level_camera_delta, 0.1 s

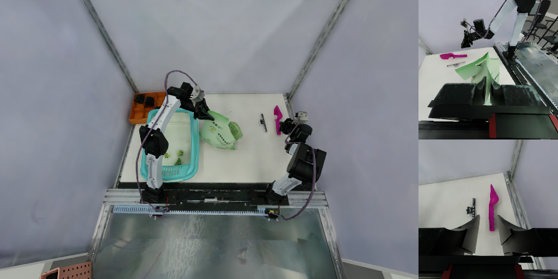R 441 841 578, 3 20 98, 99 12 -6, 44. L -3 678 509, 94 9 -33, -33 -5 -94, 9. Camera 970, -3 87 49, 100 3 0

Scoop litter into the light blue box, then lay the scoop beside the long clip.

R500500500500500500499 L507489498500499503491
